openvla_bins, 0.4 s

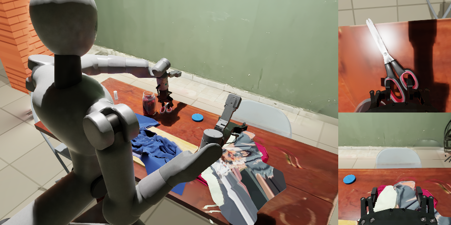R 247 38 1051, 47 -25 85, 87 30 -40, 70. L -18 -41 1507, 9 68 73, 84 35 -42, 30. Camera 891, 0 -81 -59

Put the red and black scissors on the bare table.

128 128 128 128 128 128 255 128 133 133 128 128 128 104
